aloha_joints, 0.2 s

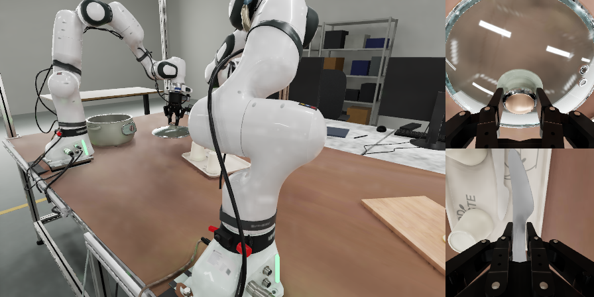R joints 17 36 33 -95 -21 125 -20, 471 -40 129, -2 1 -100, 98 -21 -2, 20. L joints -25 13 10 -128 -9 130 -28, 475 399 115, -20 -5 -98, 35 -94 -2, 41. Camera -379 -819 469, 68 66 -33, 70 -72 0
[-0.428, 0.221, 0.182, -2.235, -0.165, 2.261, -0.482, 0.47, 0.301, 0.636, 0.576, -1.658, -0.370, 2.174, -0.354, 0.23]

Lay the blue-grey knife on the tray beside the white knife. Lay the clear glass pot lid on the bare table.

[-0.407, 0.274, 0.169, -2.236, -0.225, 2.316, -0.428, 0.03, 0.393, 0.750, 0.528, -1.531, -0.413, 2.163, -0.291, 0.00]
